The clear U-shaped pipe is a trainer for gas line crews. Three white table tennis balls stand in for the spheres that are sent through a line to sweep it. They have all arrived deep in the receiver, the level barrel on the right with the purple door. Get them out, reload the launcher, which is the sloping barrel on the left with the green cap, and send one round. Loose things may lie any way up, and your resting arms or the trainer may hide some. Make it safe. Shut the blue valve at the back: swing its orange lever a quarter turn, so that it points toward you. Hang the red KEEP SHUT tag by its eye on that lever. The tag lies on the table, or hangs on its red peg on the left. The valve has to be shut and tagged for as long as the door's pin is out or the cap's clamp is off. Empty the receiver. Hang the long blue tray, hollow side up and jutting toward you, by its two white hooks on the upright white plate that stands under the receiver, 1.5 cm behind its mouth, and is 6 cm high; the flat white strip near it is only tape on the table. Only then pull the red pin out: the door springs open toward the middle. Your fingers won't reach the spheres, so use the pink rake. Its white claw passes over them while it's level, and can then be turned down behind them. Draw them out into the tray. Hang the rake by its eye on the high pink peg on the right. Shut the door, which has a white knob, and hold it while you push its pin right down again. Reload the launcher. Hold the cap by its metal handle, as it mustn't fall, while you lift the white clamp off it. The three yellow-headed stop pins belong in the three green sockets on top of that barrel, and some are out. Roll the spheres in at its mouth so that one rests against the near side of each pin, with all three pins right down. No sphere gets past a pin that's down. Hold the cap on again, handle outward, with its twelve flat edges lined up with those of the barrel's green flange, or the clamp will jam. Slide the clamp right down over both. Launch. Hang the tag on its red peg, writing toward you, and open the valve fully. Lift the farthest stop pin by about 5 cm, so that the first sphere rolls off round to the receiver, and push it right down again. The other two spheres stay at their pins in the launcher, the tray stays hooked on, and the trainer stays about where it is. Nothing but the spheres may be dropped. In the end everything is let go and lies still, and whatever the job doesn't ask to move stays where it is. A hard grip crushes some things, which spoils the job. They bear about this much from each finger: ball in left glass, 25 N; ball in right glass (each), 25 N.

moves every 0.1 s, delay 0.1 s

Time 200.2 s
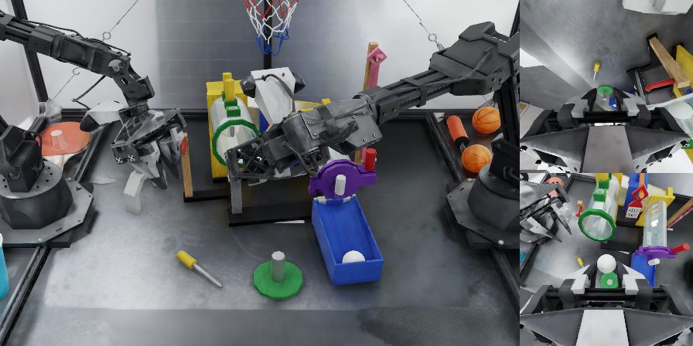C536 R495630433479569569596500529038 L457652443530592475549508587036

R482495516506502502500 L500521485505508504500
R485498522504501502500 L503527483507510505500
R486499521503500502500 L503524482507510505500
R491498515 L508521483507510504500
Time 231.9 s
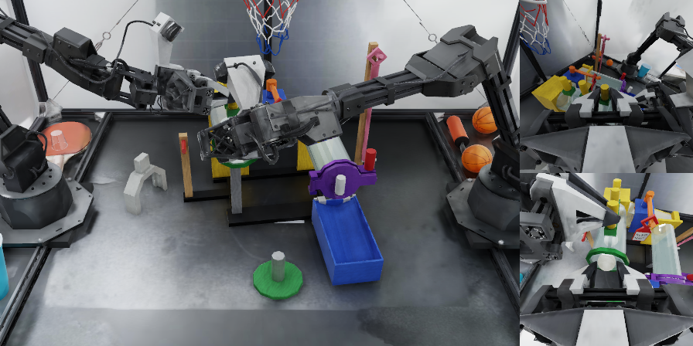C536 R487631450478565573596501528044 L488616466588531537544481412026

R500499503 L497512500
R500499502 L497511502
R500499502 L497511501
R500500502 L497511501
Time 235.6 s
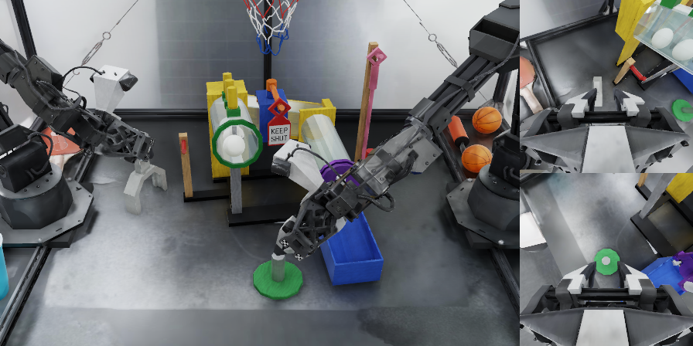C536 R506661419447581526547502588045 L441651473537572559588495452036

R502516498501499497500 L493507507503498503500
R502514499 L493507507502498503500
R502513499 L493507507503498503500
R502513499 L493507507503498503500
R503513499 L493507507503498503500
R503513499 L493507507503499503500
R503513499 L493506507503499503500
R502513498 L493506507502498503500
R502513498 L493506507502498503500
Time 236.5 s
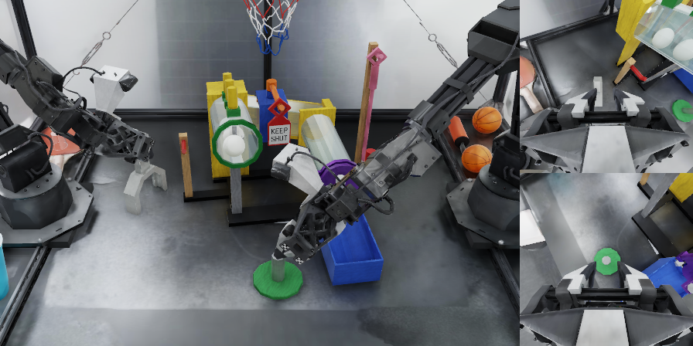C536 R506662419448581526546502589045 L441651473537571560588495452036

R502510499 L494506506502499503500
R502508499 L494506506503499503500
R502508499 L493506507502498503500
R502508499 L493506507502498503500
R501507499 L493506506502498503500
R501507499 L494506506503498503500
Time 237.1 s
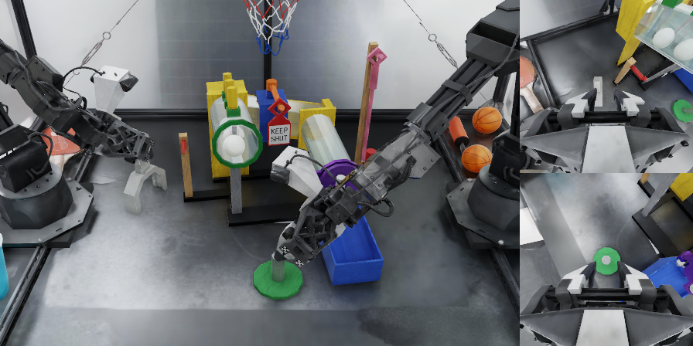C536 R506663419448582526546501589045 L441651473536572560588495452036

R501506499 L494506507503499503500
R501506499 L494506506502499503500
R501505499 L494506506502499503500
R501505499 L494506506502498503500
R501505499 L493506507503498503500
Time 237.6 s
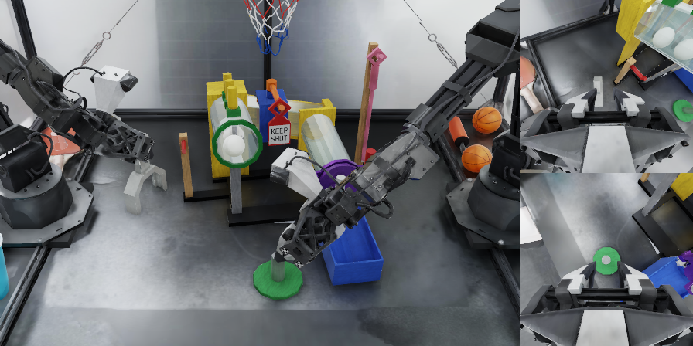C536 R506663419448582526546501589045 L441651473536572560588495452036

R501504499 L494505507503498502500
R500502499 L494506506502498502500
L494506506502498503500
L493506506502499503500
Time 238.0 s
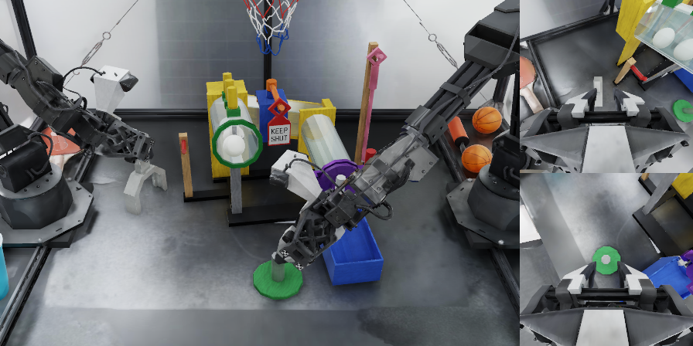C536 R507664419449582526546500589045 L441651473536572560588495452036

L494506506502498503500
L494506506502498503500
L494505507503498502500
L494505507503498502500
R498507499 L491512511505499505506
R496513500500501500500 L489518515507499508506
R493514500 L490516513506499507500
R491512501499501502500 L491511511504498505500
R490508500499501503500 L492507508503499503500
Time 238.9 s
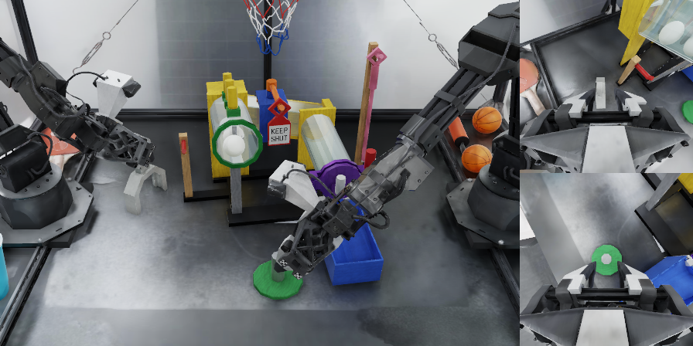C536 R506669418450583526546500589045 L440654475534571562588500452041

R491505500 L493507507503499503500
R493503500 L494505505502499502500
R494502501 L496503503
R494502501 L497502501501500501500
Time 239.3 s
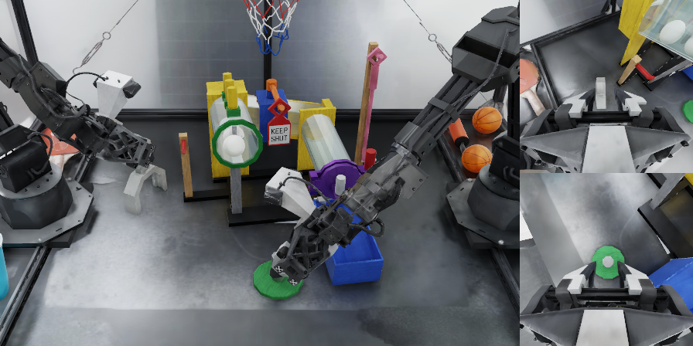C536 R505672418449582526546500589045 L440654475534571562588500452041

R494501501 L498502501
R495499501 L498502501
R496497501 L497503502
R498498502499501501494 L497503502
